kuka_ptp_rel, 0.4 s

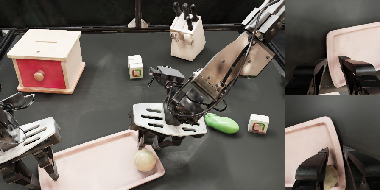R joints 30 29 9 -41 47 139, -151 -1 16, 29 41 -86, 19 -91 -37, 24. L joints -50 11 35 30 41 -175, -226 192 16, 10 -32 -94, 23 -91 34, 24. Camera -596 29 481, 80 -4 -60, -5 -100 0

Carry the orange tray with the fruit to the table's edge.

R: PTP_REL {A1 0.29, A2 -0.73, A3 0.16, A4 0.33, A5 0.34, A6 -0.28}
R: GRIP(33.4)
L: PTP_REL {A1 -0.46, A2 -0.85, A3 0.07, A4 0.34, A5 0.52, A6 -0.39}
L: GRIP(33.4)
